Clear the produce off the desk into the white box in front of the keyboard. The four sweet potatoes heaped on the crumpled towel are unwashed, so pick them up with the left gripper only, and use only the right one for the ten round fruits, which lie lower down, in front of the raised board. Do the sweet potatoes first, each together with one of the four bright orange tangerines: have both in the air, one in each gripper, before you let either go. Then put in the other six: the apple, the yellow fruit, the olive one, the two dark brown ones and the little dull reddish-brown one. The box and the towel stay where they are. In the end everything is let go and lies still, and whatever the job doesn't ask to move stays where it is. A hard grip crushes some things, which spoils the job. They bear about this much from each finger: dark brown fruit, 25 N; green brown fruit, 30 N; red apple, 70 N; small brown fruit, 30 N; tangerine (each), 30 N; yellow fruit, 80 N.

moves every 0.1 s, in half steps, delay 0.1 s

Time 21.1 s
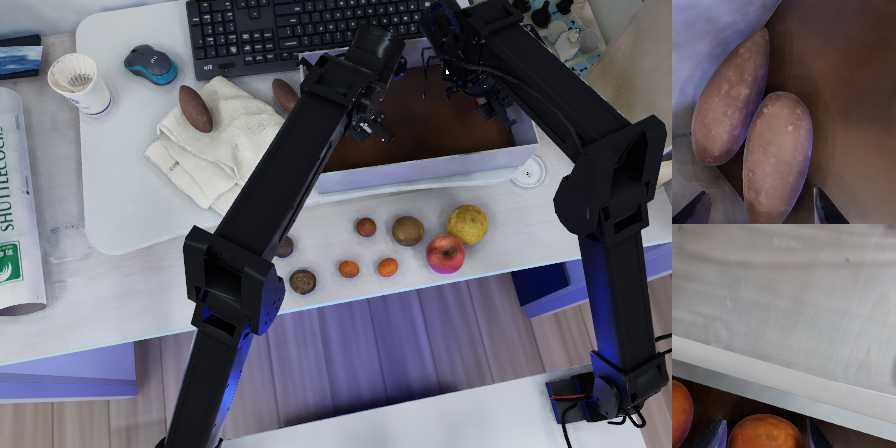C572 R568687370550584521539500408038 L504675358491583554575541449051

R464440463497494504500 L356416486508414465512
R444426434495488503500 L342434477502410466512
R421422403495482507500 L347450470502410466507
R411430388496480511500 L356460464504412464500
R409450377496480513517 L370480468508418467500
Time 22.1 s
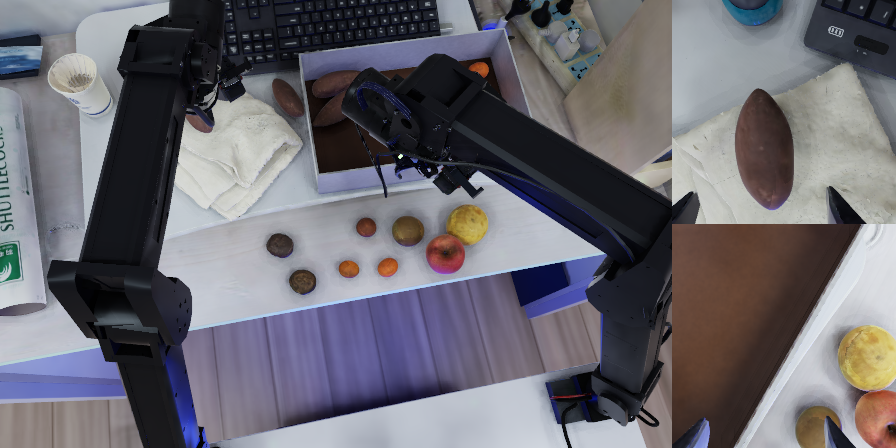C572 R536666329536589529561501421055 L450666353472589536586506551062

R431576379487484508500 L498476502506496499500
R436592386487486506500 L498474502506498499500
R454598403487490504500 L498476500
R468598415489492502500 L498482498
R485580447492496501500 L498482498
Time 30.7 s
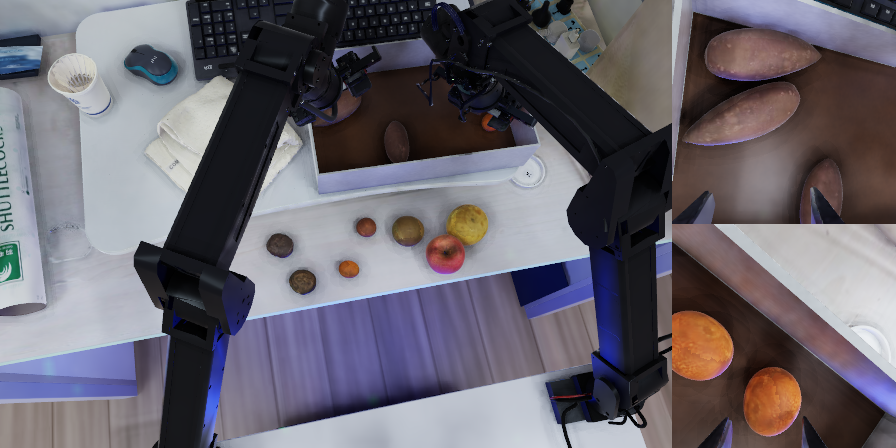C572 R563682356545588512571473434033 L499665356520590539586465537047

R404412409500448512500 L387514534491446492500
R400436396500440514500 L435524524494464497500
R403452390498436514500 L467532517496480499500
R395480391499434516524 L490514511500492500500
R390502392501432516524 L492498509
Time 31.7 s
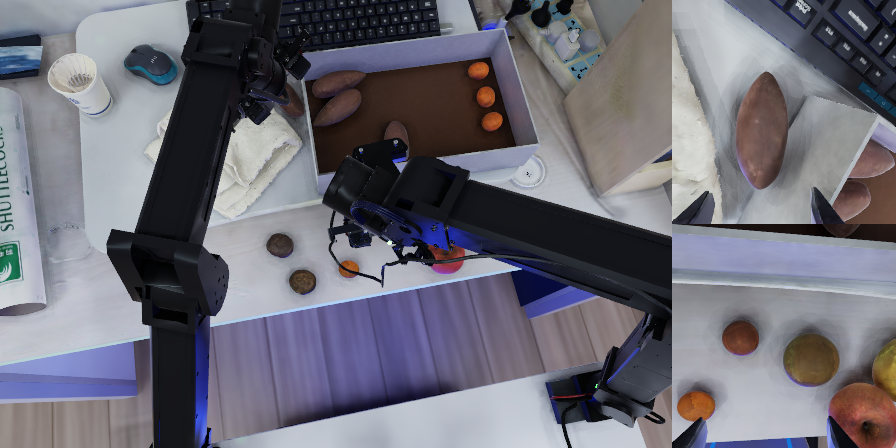C572 R517680306503593537596488525057 L481671362511592538570465563047

R431578429501460516500 L496488501
R452558459502474512500 L496492499
R467542480500486510500 L498494500
R481520495499494508500 L498496500
R487506496499496506500
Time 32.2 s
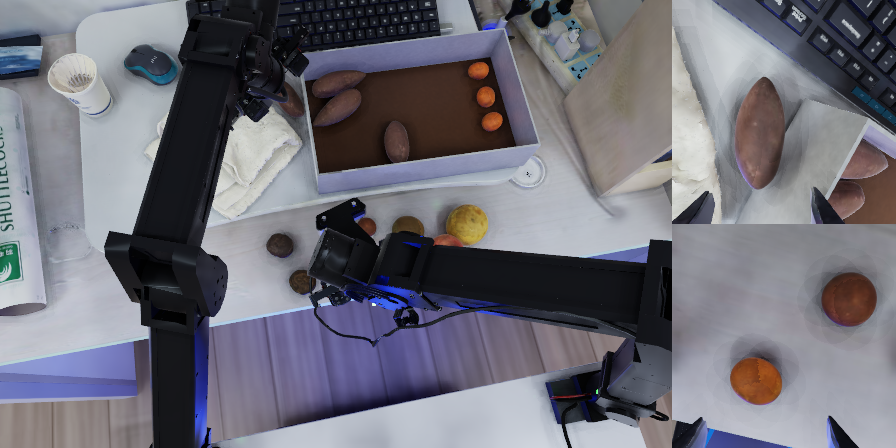C572 R510693297491592537591493542057 L480670363511591539569465563047

R490500496
R490498496
R492498497
R492498497
R492498497
R494500497
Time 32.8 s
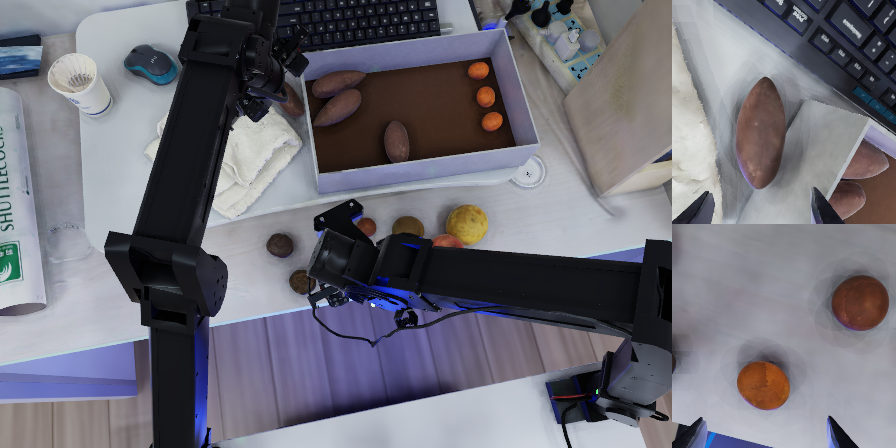C572 R509694296489592537590494543057 L480670362511591539569465563047

hold
hold
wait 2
R497512504 L501512504
R497522506 L502526511
R496536510 L505542517
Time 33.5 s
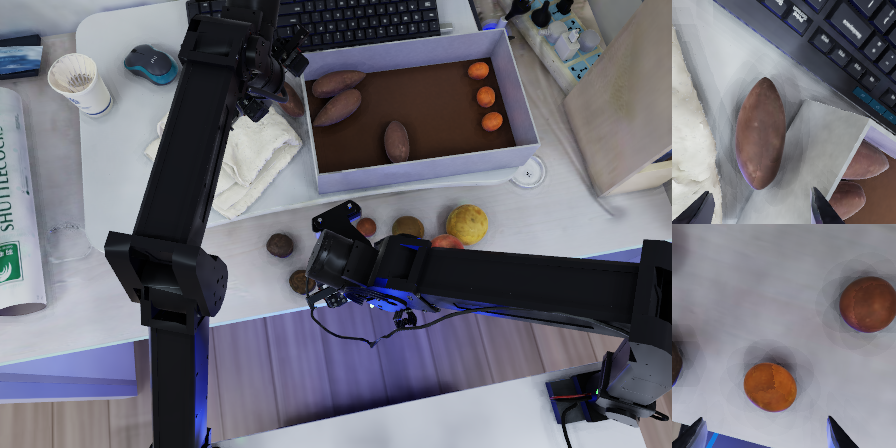C572 R507695296488592537590495543057 L480671363511591540569465563047

R496544511 L507556521
R496540511 L507558519
R496534510 L505548517
R497522508500502500463 L504532513
R499516506500502500463 L505524509
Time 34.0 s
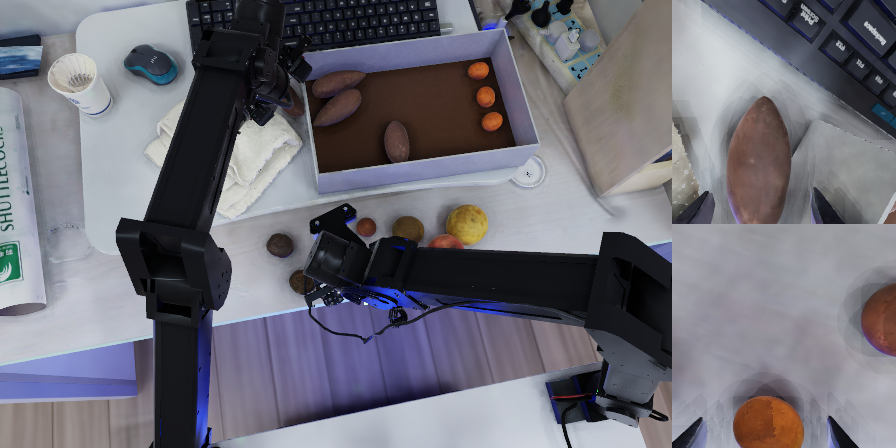C572 R507703298488592536590495543051 L481679366511591540569465563047

R501508504500500500475 L506520503500500500472
R501502504500500500493 L508516501498500500472
R502502502500500500495 L506512501498502500483
R504502501500502500495 L506510499498502500494
R504502501498502500495 L507514497
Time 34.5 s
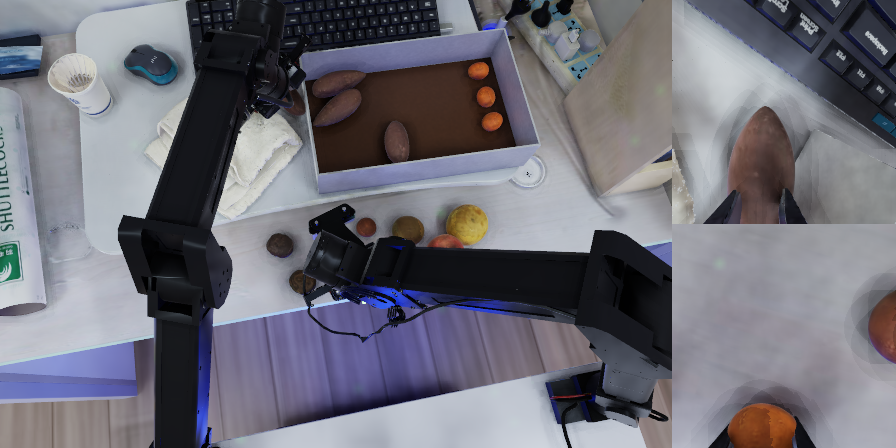C572 R506704299487592537590495543025 L481680367510591541569464563021

R504502501498500498505 L507514497
L507514497
L505512497
L505512497
L505510497
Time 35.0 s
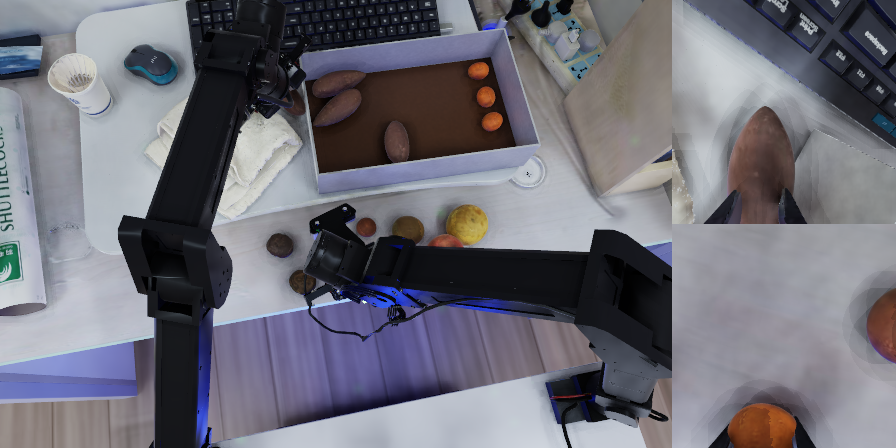C572 R507704299488593536590495543025 L481680367510591541569464563021

L505510497
L505510497498500500526
L505510497498500500526
L501492492498500500516
L502470490
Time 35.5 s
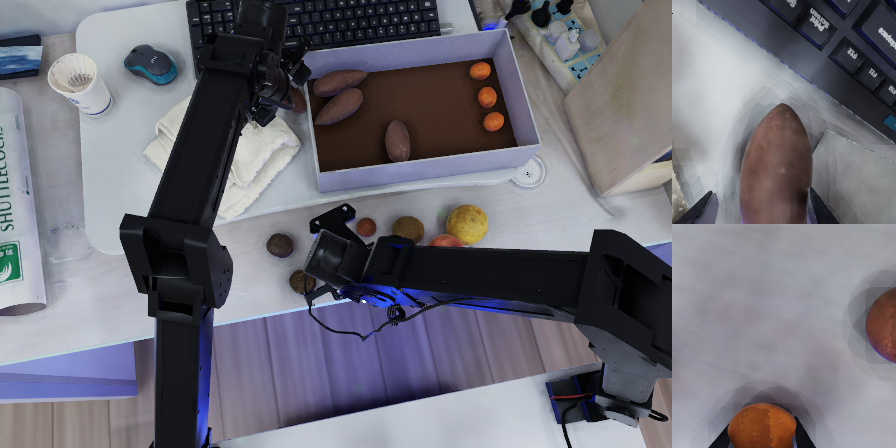C572 R507704299488593536590495543025 L481682367509591540569465564045

L499448482
L495430479
L492432485
L491444490
L493468495
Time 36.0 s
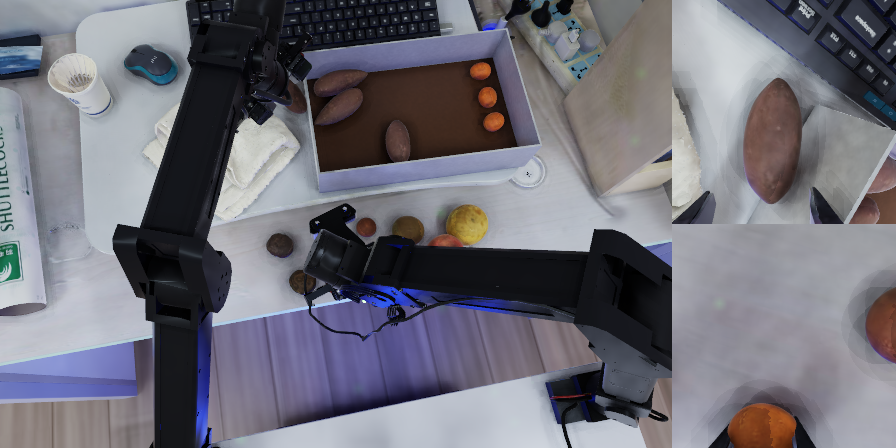C572 R507704299488593536590495543025 L481674364510592538569466564047

L494478497
L496478501
L495478503
L495478503
L496480501
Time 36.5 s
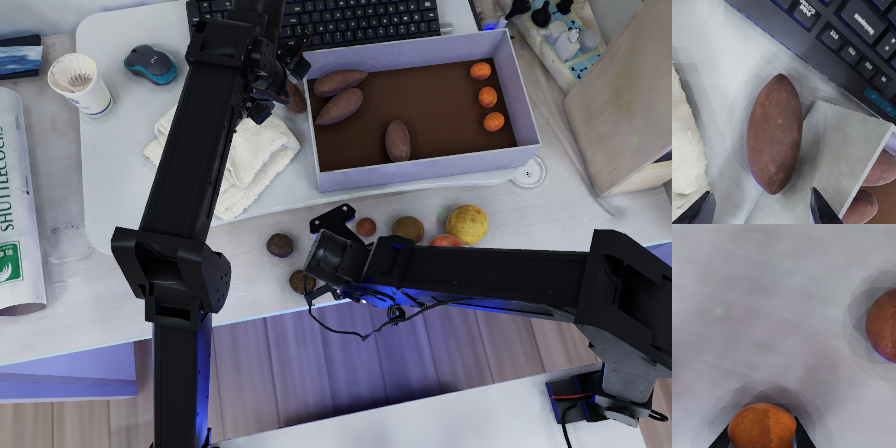C572 R507704299488593536590495543025 L481673363510592538569466564047

L496484501
L496490501
L496498501
hold
hold
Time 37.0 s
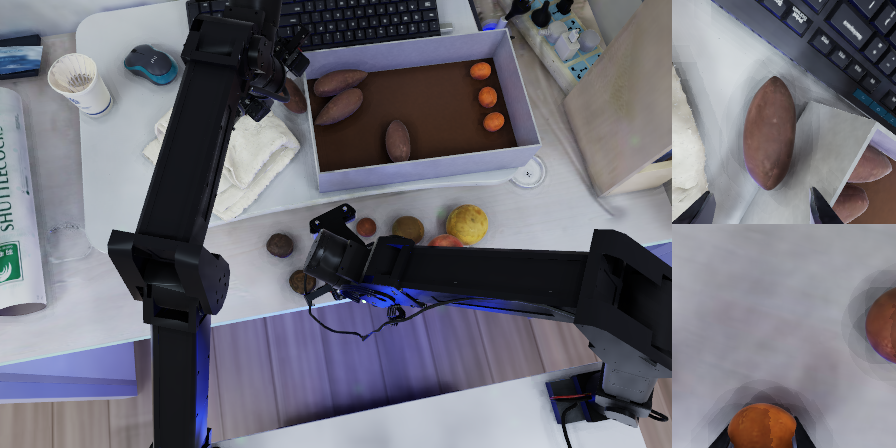C572 R507704299488593536590495543025 L480671363510591539569465563047

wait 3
L496508510501506494500
L493518519502510490500
L497532528500514488500
L499548530498514489500
L508550524497510493500
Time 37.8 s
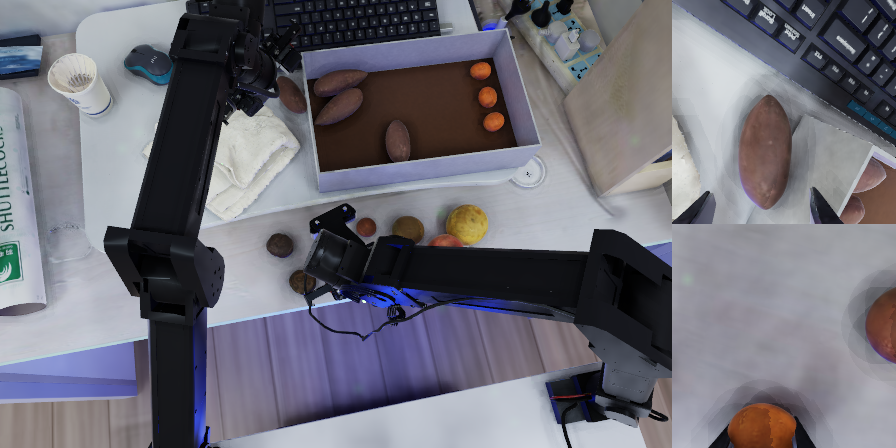C572 R507704299488593536590495543025 L478673367517590540570460560047

L515546517499506496500
L515536517
L516534515
L514530511
L513524508
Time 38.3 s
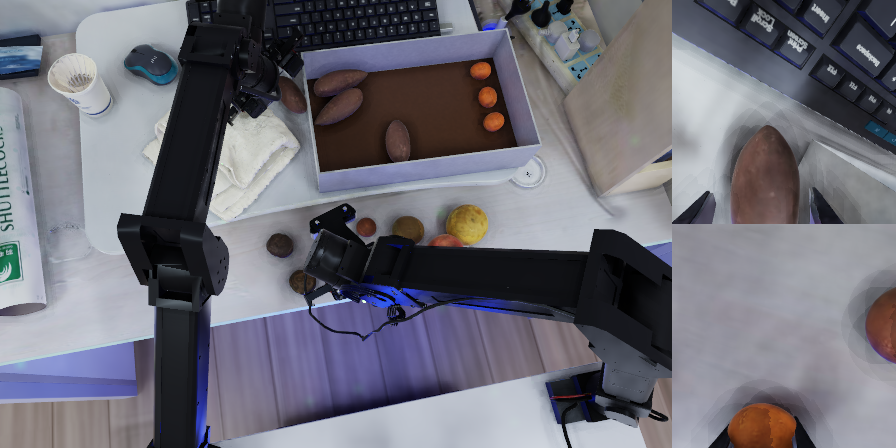C572 R507704299488593536590495543025 L479682370520590539570459558047

L511518506
L509514506
L508512503
L506510501
L506508501
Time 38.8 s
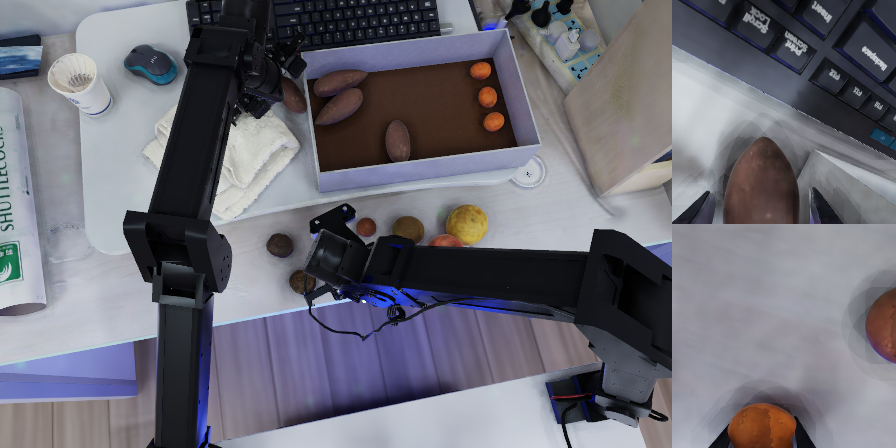C572 R507704299488593536590495543025 L480684372520590539570459558047

L506508501
L506508499
L507508497
L504506499
L504504499
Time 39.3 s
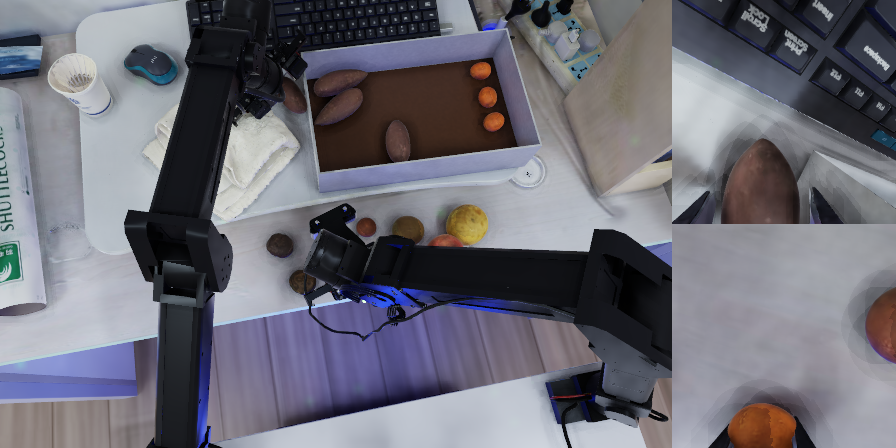C572 R507704299488593536590495543025 L480684372520590539570459558047

L504502499
L504502499
L504502499
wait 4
L504502499500502500473
L505502497500502500473
L502500498500500500484
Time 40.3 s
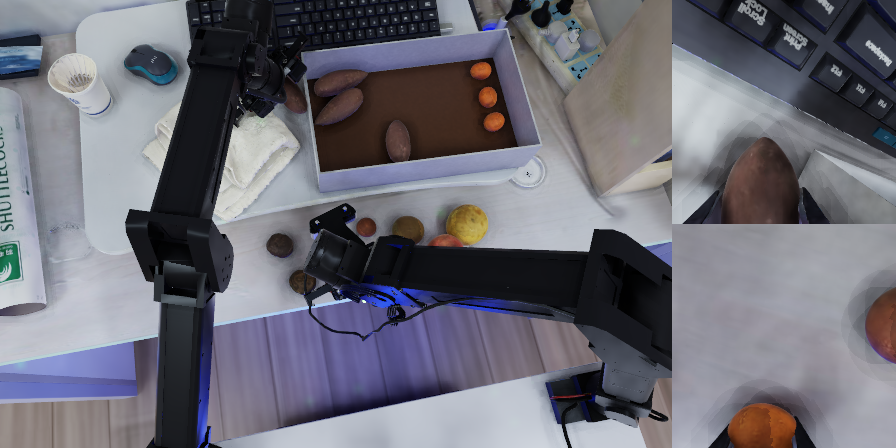C572 R507704299488593536590495543025 L481685372520590539571459558037

L502502498500500500484
L503500496500500500484
L500500498
L500500498
L501502496
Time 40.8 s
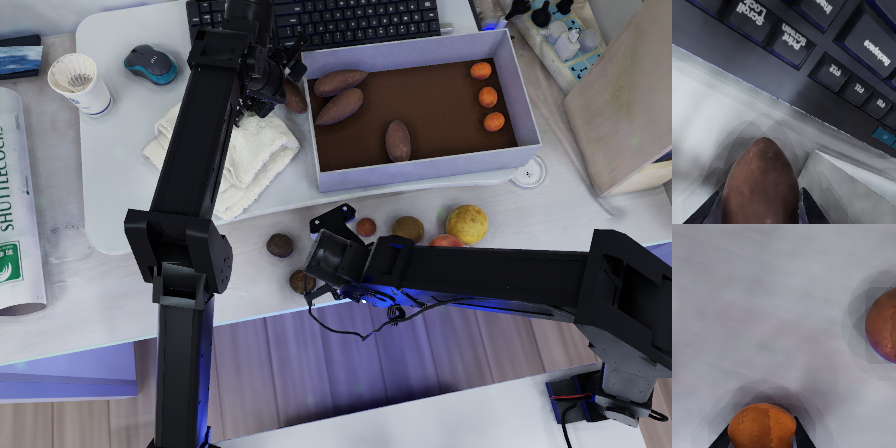C572 R507704299488593536590495543025 L481685372520590539571459558037

L503502496
L500500498
hold
hold
R500480500 L500502498498500500504
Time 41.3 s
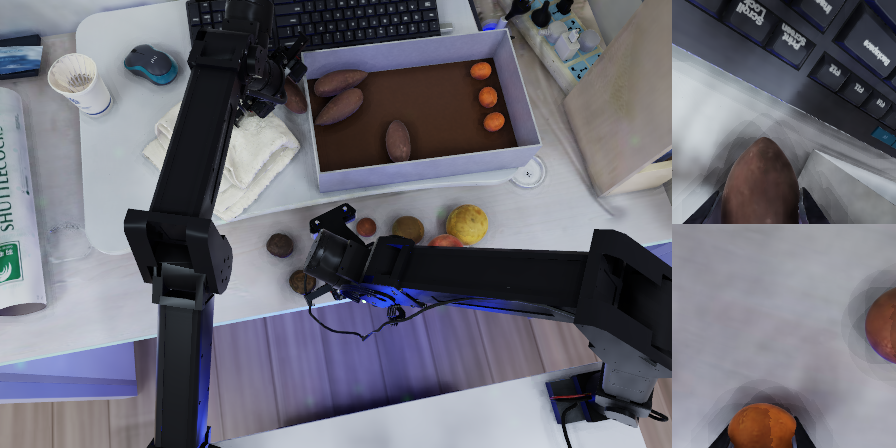C572 R507704299488593536590495543025 L481685371520590539571459558037

R504460503500502500500 L500502498
R520418526500508500500
R537384547498512498500
R565380570497516495500
R586394577495516493500
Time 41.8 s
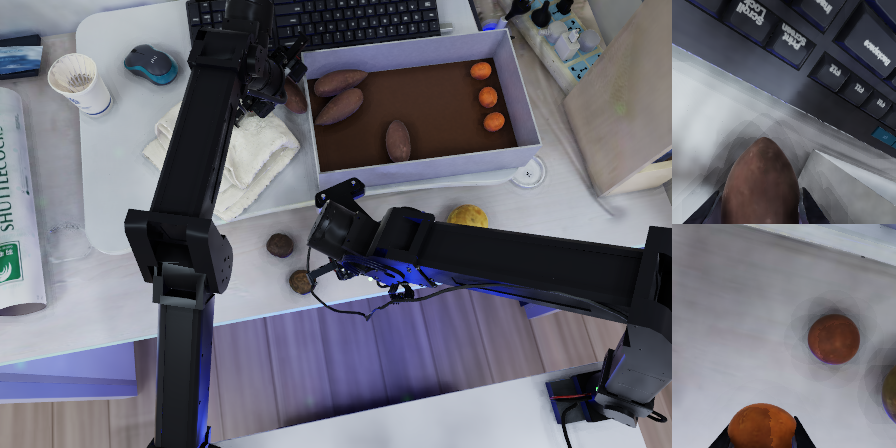C572 R512685308491592537593494536025 L481685372520590539571459558037

R602412578493516491500 L500496498
R607420577493514493500 L499494496
R612432580493514495500 L487466492504502499500
R614442584493516495500 L476438488510502500500
R601468598493518495500 L469396479517506505500
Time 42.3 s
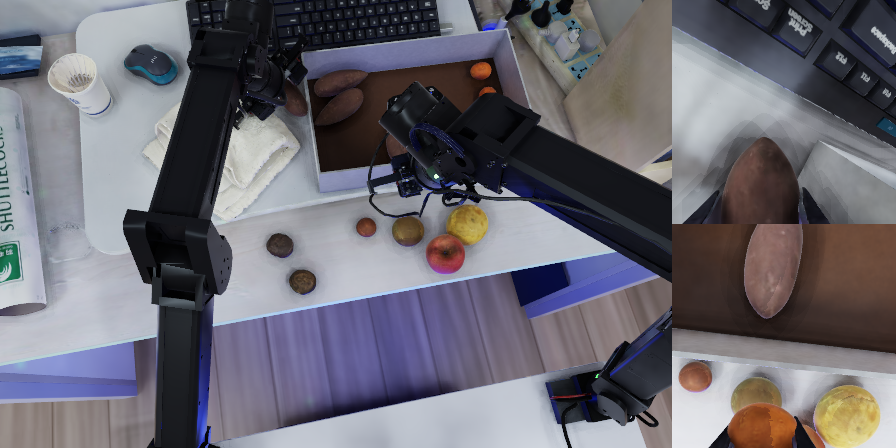C572 R535669328501593535597490522025 L482684369522591537571460558037

R589492610493520495500 L463362482529510511500
R564536614491522494500 L490372476529520521500
R548560612491522494500 L519402473527526531500
R529574592492516497500 L571452461521538544500
R524576575494514497500 L607478457518548552500
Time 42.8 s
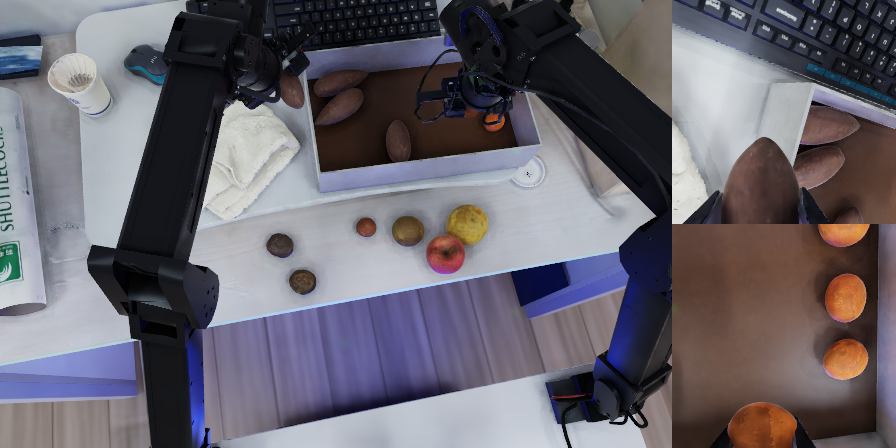C572 R553673355513595530599485504025 L485662360519587545584462539037

R511564553498508500500 L613512458513550555500
R506556539500506502500 L601538464509548554500
R502538523 L560568482504534547500
R500526514 L532580493499524540500
R497512506 L506568511502512527500
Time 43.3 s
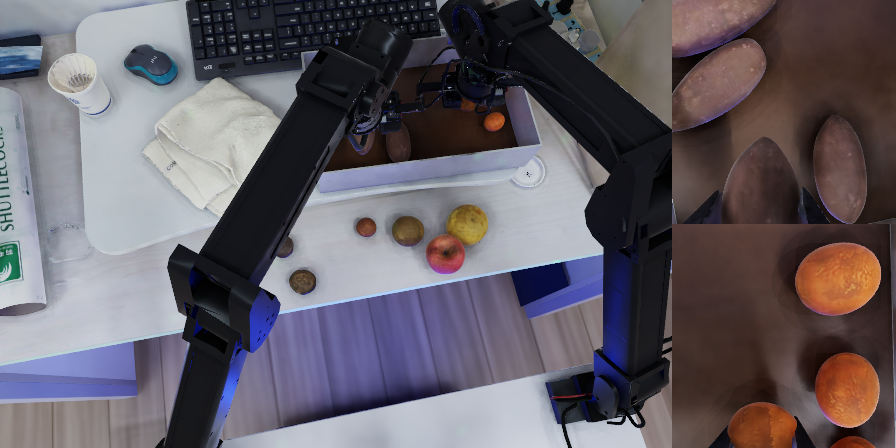C572 R557687366516595527599484498025 L515673347504592539600496497037

R496506501 L490558521505506519500
R496502499 L487532526509500510500
R496502497 L489516529511498506500
R496502497 L488500524510496504500
L486492522510496504500
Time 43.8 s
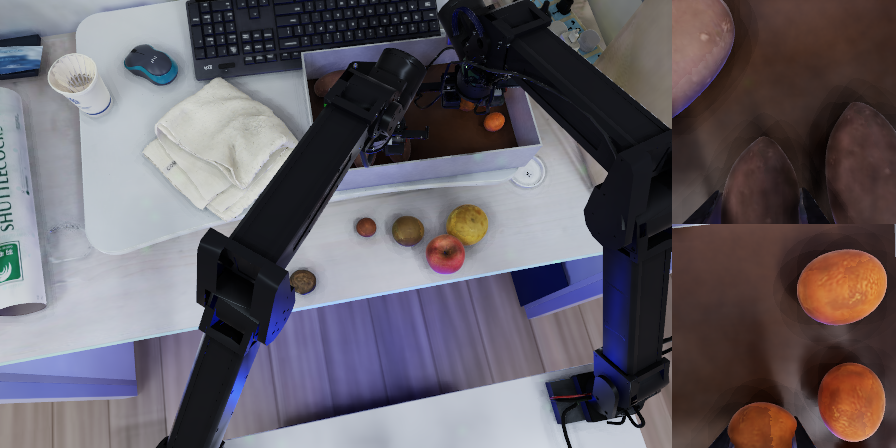C572 R556688366516595527599484498025 L515684347500593537600503493037

L486492522510496502500
L486492522510496502500
L486492522510496502500
L486490522510496502500
L486490520508496501500
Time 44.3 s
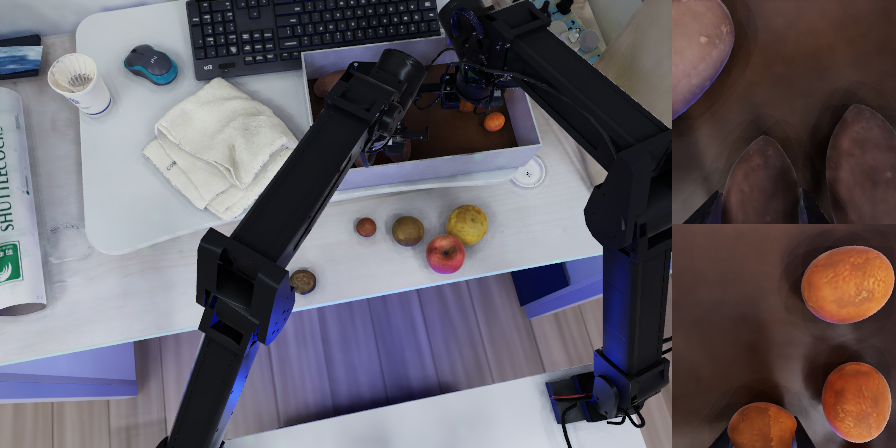C572 R556689366516595527599484498025 L515684347500593537600503493037

L489492514506496503500
L495494505
hold
L503502496
hold
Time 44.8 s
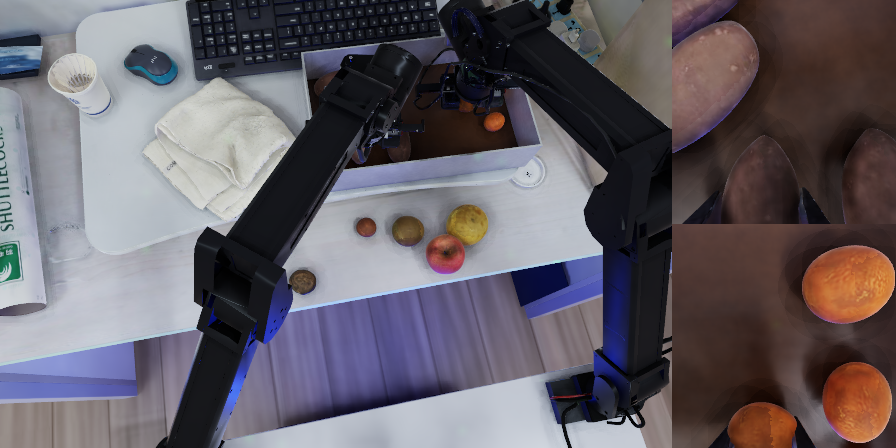C572 R556689366515595527599485498025 L514683350498591541600505495037

hold
hold
hold
R500498500500500500514 L500500500500500500514
R500498500500500500512 L500498500500500500512
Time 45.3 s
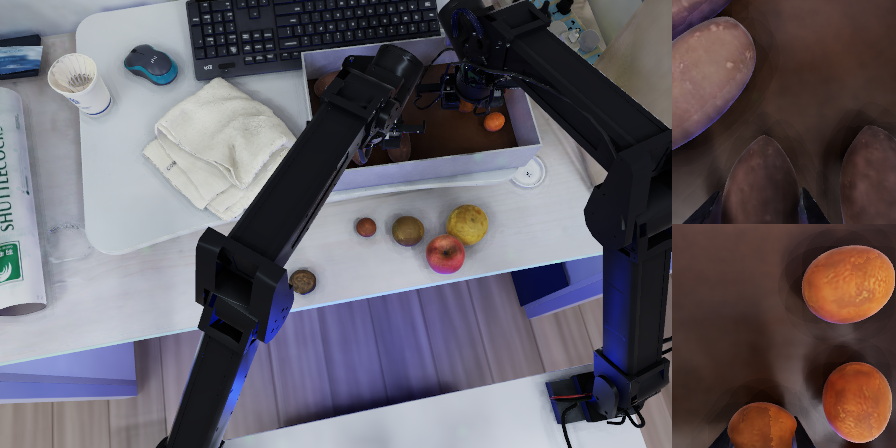C572 R556689366515595527599485498029 L514683349498592540600505495041

R501486496500500500508 L498482498502500500508
R499472494 L499466494
R495442471 L485434491507498497500
R492420450 L471404493513496496500
R491414421 L425402498519492495500
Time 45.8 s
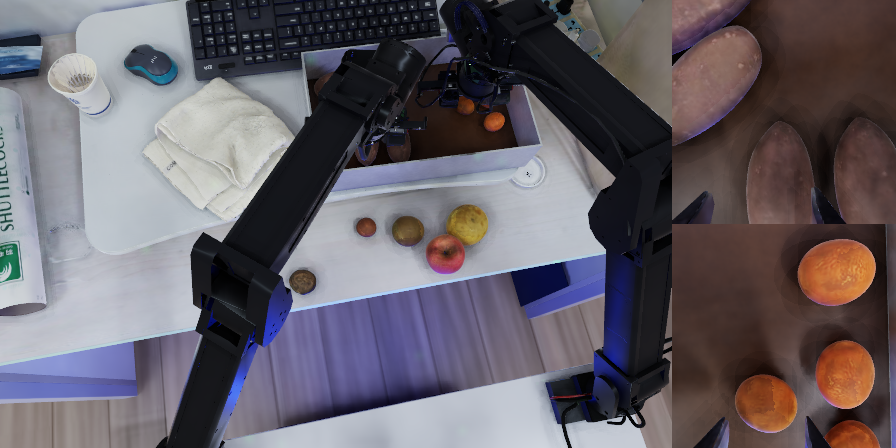C572 R555679362514595528599485499036 L512673348498590544600504495048

R494422404 L389416499523490496500
R499440388 L365438497523490498500
R500452380501502496500 L359448492523492498500
R496482380 L364462477523494498539
R490506381500502498500 L367468469521496497539
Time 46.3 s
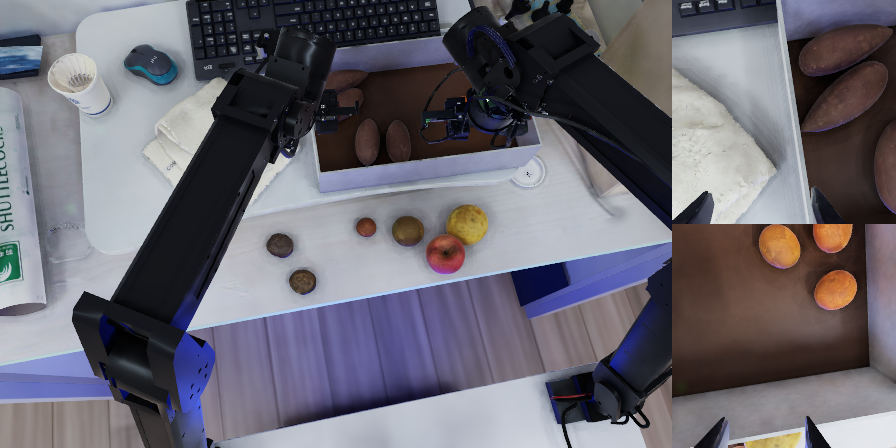C572 R553666338514595528599485500036 L485660345495583555600504504055

R480538391500502498540 L371472462522496500526
R473556398502502498540 L369476458522496500507
R469564406504502499537 L372478452522496502500
R471562408506504501518 L374474452524496502500
R480552428506504501507 L386472452524496504500
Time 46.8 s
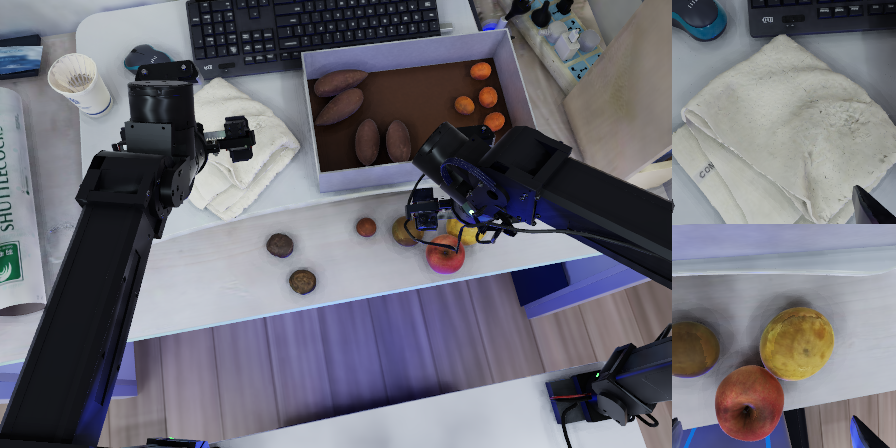C572 R547676311515595527599484504082 L452656332489575566599503513087

R489544443506504501500 L402472457524498504500
R498534473506506499500 L434478473518502503500
R501528492504504499500 L460484485512504502500
R503516507504504499500 L487490496508504501500
R503508507 L500494500504504499500
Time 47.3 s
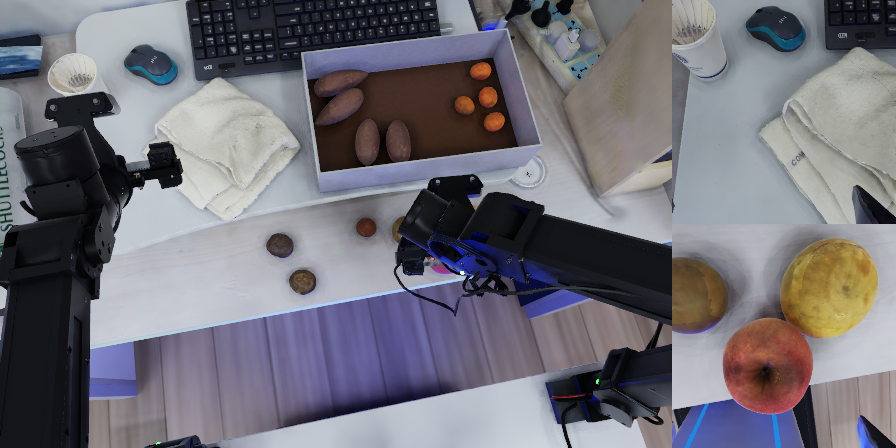C572 R545684300513595529599485503086 L433652324484566573598504517087

R503504505 L504496503
R505504505 L504496503
R505504505 L504498503
R505504505 L504498503
R504502503 L502496502
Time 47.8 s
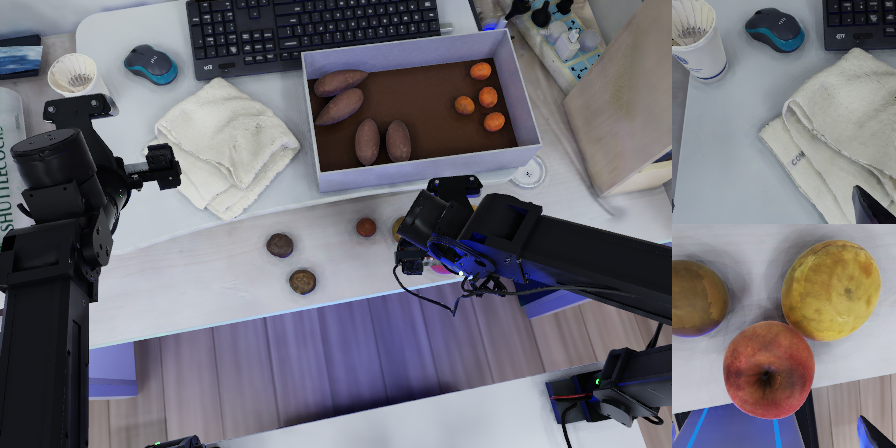C572 R545685301514595529599485502086 L433651323485566574599504516087

hold
hold
hold
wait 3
R501518504
R503534509
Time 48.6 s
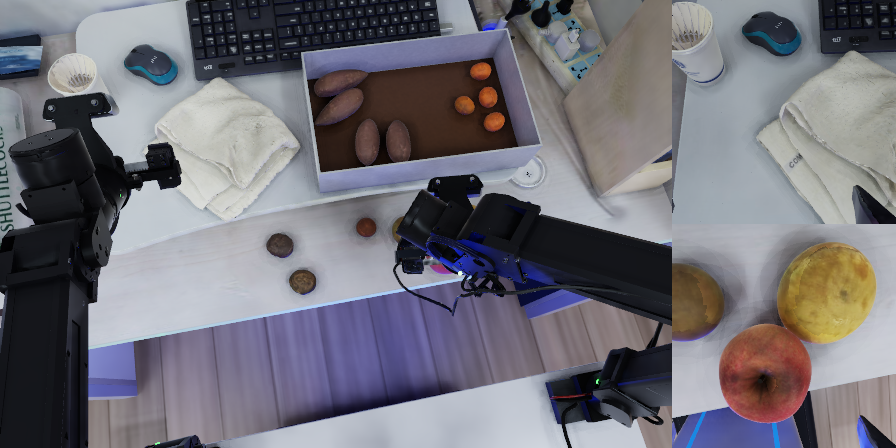C572 R545686301515594530599484501086 L433651324486565575599503515087

R502554514
R497562518
R495558515
R496546513
R496530510501498504465
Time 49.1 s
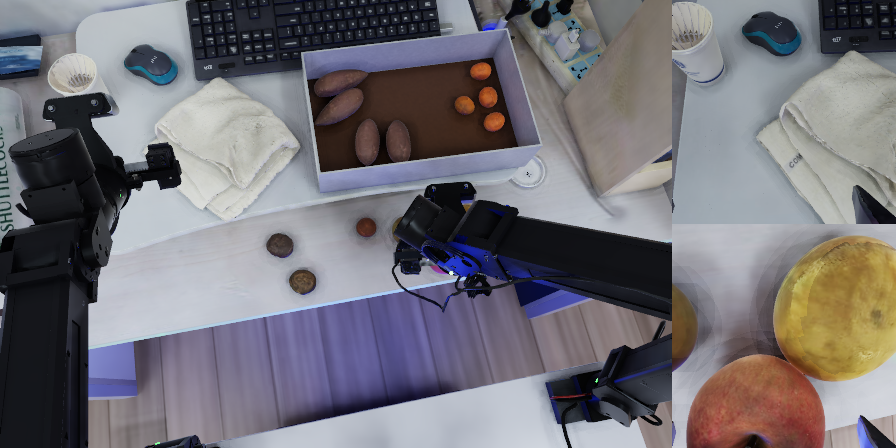C572 R546698303516594529599483500086 L433651324486565575599503515087

R497520506502498502465
R496510501500498502477
R498506500500498502492
R498504500500498502494
R498504500500498502494
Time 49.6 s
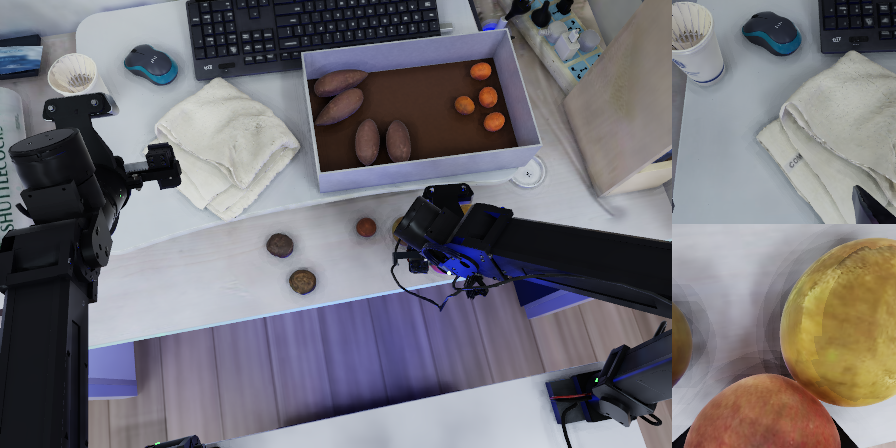C572 R546701304515594530599484500056 L433651324486565575599503515087

R498504500500498502495
R498502500500498502505
hold
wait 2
R496484501
R493464503
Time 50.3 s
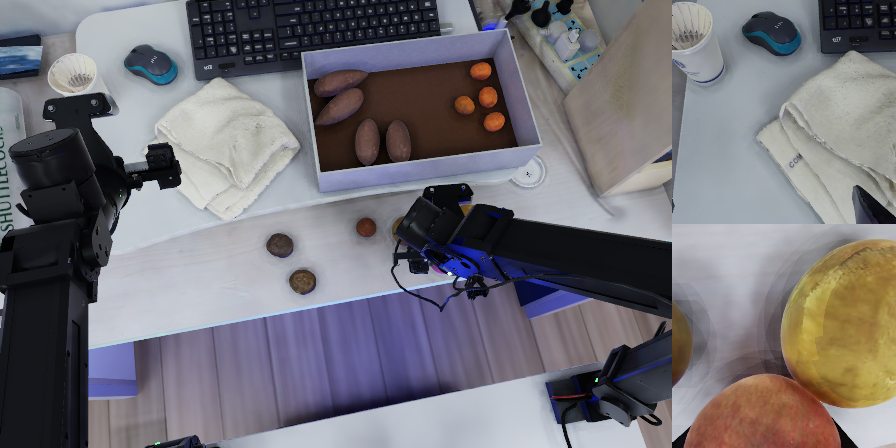C572 R546701304515594530599484501056 L433651324486565575599503515087

R490418521498496502500
R487380540500492502500
R491366563502488502500
R500370575500484500500
R502388594498480500500
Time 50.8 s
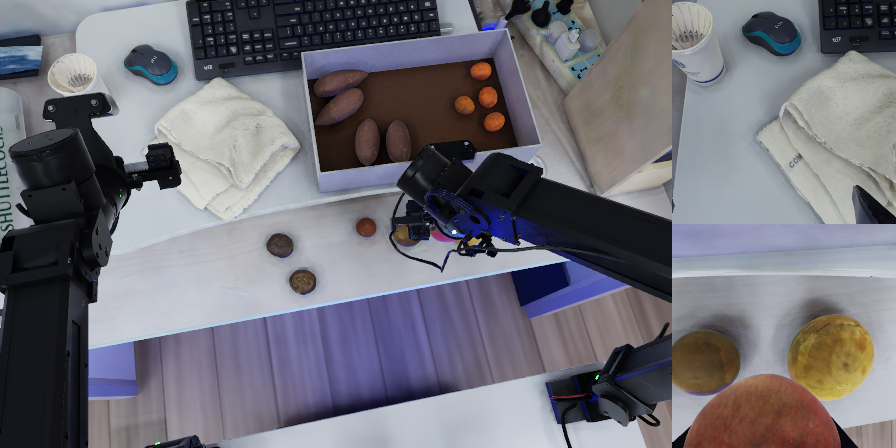C572 R543679314511594532599486505056 L433651324486565575599503515087

R504404608498476500500
R508434623500474502500
R510452632502472502500
R511488638502472502500
R511512640504472503500
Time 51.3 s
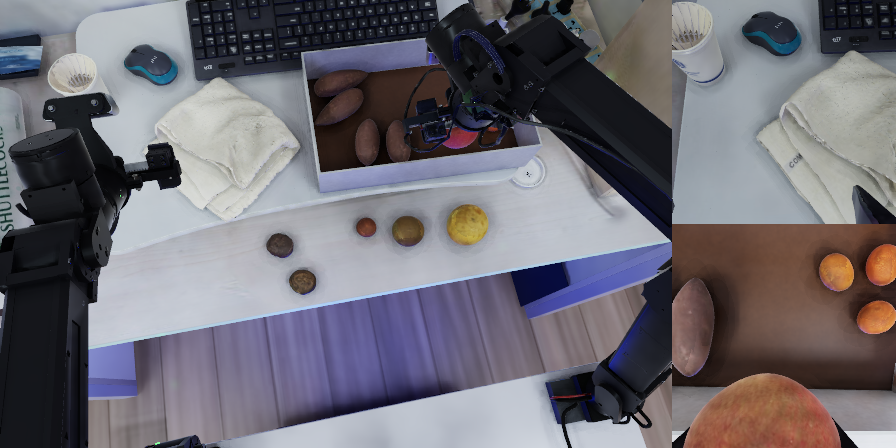C572 R545662345505594534597488519056 L433651324486565575599503515087

R511540628504474503500
R510554619505476505500
R504558596505480505500
R502558582507484505500
R497548556505488505500
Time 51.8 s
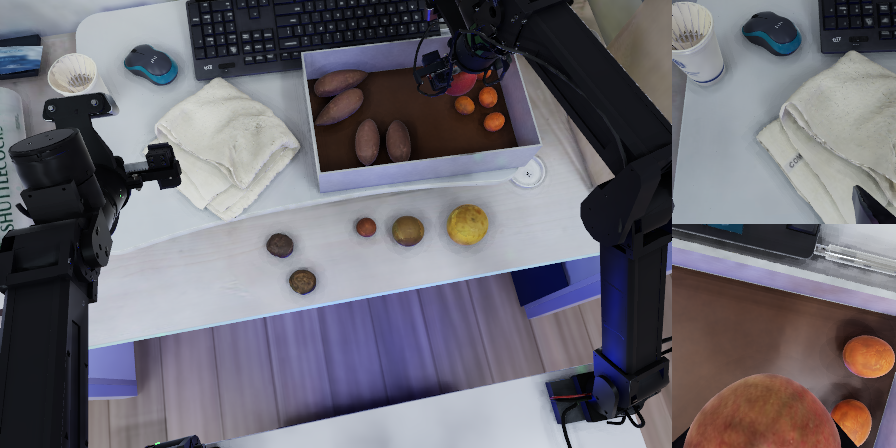C572 R549677372500594535594488533056 L433651324486565575599503515087

R493540543507490507500
R492522525505494507500
R491510517505496505500
R490500509503496505500
R491496507503498505500
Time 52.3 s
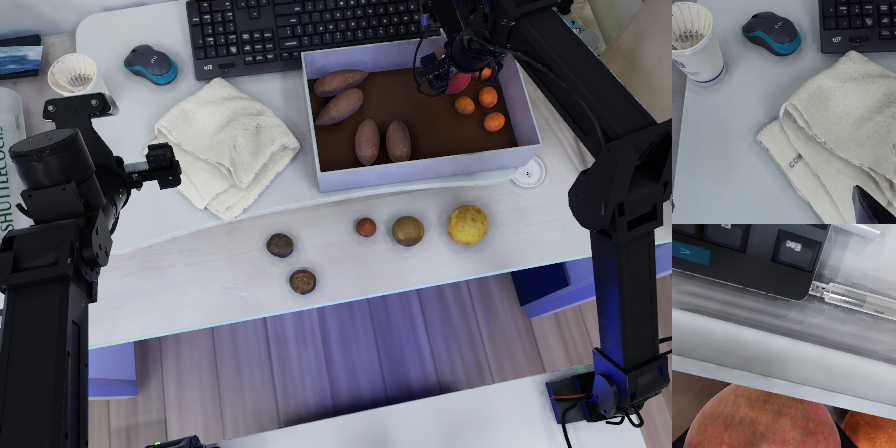C572 R550686378497593536592488537056 L433651324486565575599503515087

R491496505
R493496505
R493494505
R493494505
R493494503
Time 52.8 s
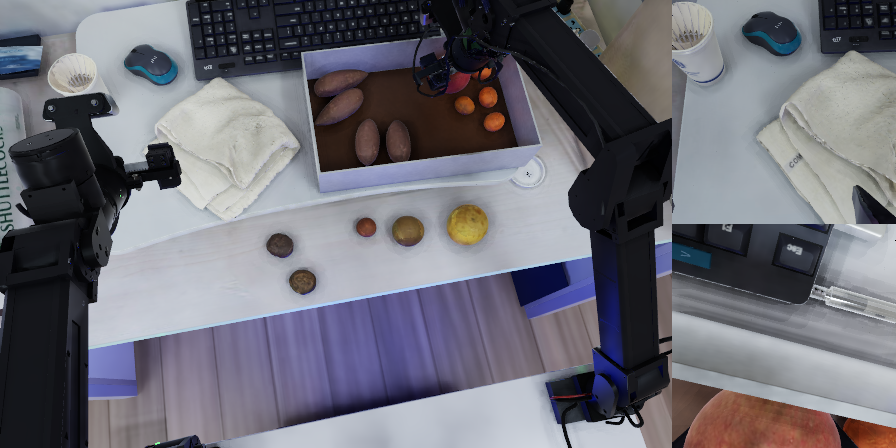C572 R550686379497593536592489538056 L433651324486565575599503515087

R493496503
R496496501
R496496499
hold
hold
